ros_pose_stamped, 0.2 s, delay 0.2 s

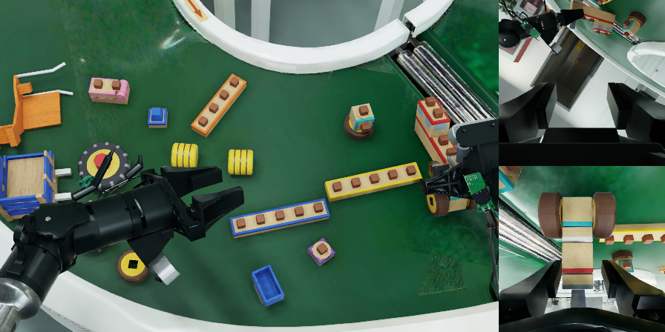R 519 -203 77, 59 26 -77, -39 92 1, 51. L 348 117 232, 57 -78 -25, 58 60 -54, 50. Camera 10 22 1019, 42 9 -90, 20 -98 0
right_pose: {position: {x: 0.5194, y: -0.2027, z: 0.0768}, orientation: {x: -0.185, y: 0.922, z: 0.073, w: 0.333}}
right_gripper: {position: 0.0508}
left_pose: {position: {x: 0.3483, y: 0.1174, z: 0.2320}, orientation: {x: 0.134, y: 0.779, z: -0.425, w: 0.441}}
left_gripper: {position: 0.0503}

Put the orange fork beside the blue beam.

right_pose: {position: {x: 0.5210, y: -0.2044, z: 0.0778}, orientation: {x: -0.187, y: 0.921, z: 0.070, w: 0.333}}
right_gripper: {position: 0.0510}
left_pose: {position: {x: 0.3530, y: 0.1210, z: 0.2295}, orientation: {x: 0.156, y: 0.780, z: -0.408, w: 0.447}}
left_gripper: {position: 0.0511}
